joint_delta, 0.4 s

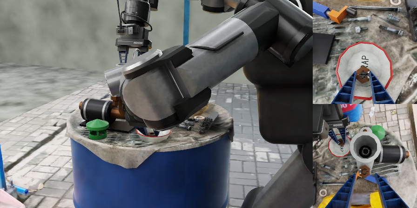R joints -104 -43 83 -54 59 -81 26, 481 -52 182, -6 34 -94, 99 15 -1, 41. L joints -43 58 -49 -112 -100 -51 -61, 351 54 16, 14 -62 -77, -98 -21 0, 26. Camera -121 973 430, 42 -86 -29, -90 -44 0

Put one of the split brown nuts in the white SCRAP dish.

R513497504480506522506501 L501500500501504501503513
